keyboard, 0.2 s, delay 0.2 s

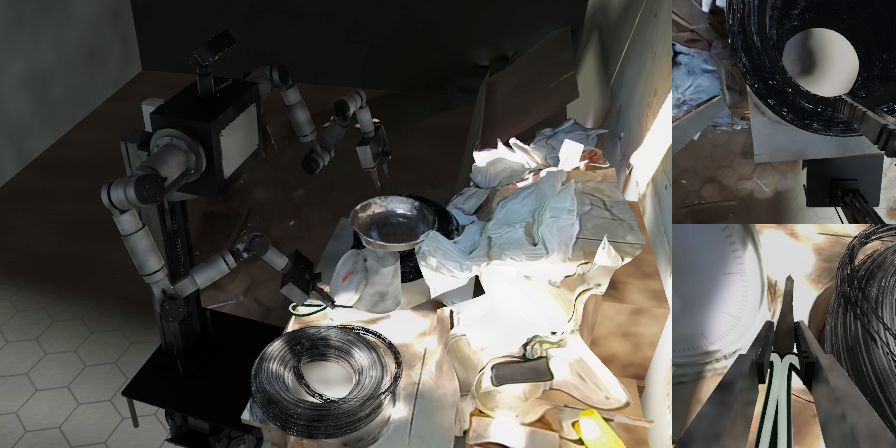R -14 1303 1490, 71 70 -6, -8 0 -100, 17. L 159 1153 1938, 29 95 -10, -34 1 -94, 92. Camera 1389, 0 56 83, 100 0 0

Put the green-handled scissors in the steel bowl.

R> a4 r11 s2 q1 x17
